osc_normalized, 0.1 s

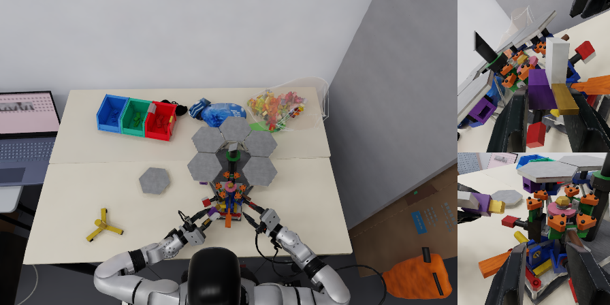R 270 -103 155, 65 74 -17, 75 -66 0, 31. L 262 26 146, 66 -75 -3, -61 -52 -60, 24. Camera -16 -21 1102, 47 -2 -88, -1 -100 1

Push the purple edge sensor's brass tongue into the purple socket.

[0.000, 0.000, 0.000, 0.000, 0.000, 0.000, 0.24, 0.029, 0.018, 0.001, -0.085, 0.020, 0.074, 1.00]
